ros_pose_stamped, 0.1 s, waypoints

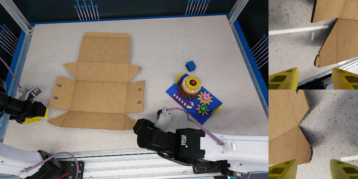R 130 -24 64, 48 43 -76, -37 -69 -62, 40. L 194 366 69, -14 -49 -86, 12 -87 47, 41. Camera -1 6 696, 42 -1 -91, -5 -100 -1
right_pose: {position: {x: 0.1297, y: -0.0241, z: 0.0643}, orientation: {x: -0.901, y: 0.266, z: -0.182, w: 0.291}}
right_gripper: {position: 0.0404}
left_pose: {position: {x: 0.1936, y: 0.3658, z: 0.0694}, orientation: {x: 0.964, y: 0.038, z: -0.084, w: 0.249}}
left_gripper: {position: 0.0408}

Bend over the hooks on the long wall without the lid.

right_pose: {position: {x: 0.1294, y: -0.0239, z: 0.0643}, orientation: {x: -0.899, y: 0.268, z: -0.178, w: 0.297}}
right_gripper: {position: 0.0398}
left_pose: {position: {x: 0.1911, y: 0.3649, z: 0.0709}, orientation: {x: 0.963, y: 0.036, z: -0.093, w: 0.252}}
left_gripper: {position: 0.0403}
